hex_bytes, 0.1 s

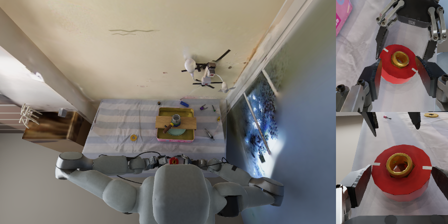R 26 1269 191, -93 32 16, 16 -1 99, 78. L 6 1218 186, 68 71 18, 26 0 -97, 43. Camera 1293, -1 90 43, 100 1 0

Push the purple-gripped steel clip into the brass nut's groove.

8037FF7BE80080080035880080080080080080093A
